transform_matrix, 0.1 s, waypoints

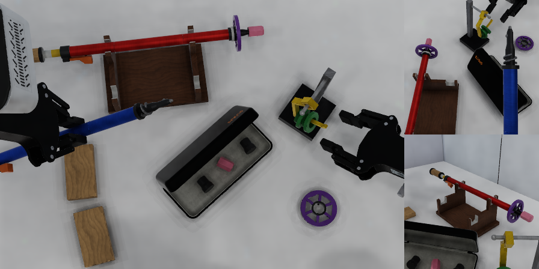R 341 -198 93, 60 61 -53, 72 -70 0, 41. L 368 137 202, 0 -50 -87, -100 0 0, 15. Camera 152 22 924, 25 -4 -97, -16 -99 0
right matrix: 0.366 0.715 0.596 0.341 0.377 -0.699 0.608 -0.198 0.851 0.002 -0.525 0.093; gripper: 0.041
left matrix: 0.000 -1.000 0.004 0.368 -0.868 -0.002 -0.497 0.137 0.497 -0.004 -0.868 0.202; gripper: 0.015

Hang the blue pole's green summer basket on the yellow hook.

right matrix: 0.453 0.713 0.534 0.318 0.460 -0.701 0.545 -0.211 0.763 -0.001 -0.646 0.117; gripper: 0.062
left matrix: -0.010 -1.000 0.003 0.369 -0.867 0.007 -0.499 0.137 0.498 -0.007 -0.867 0.203; gripper: 0.000
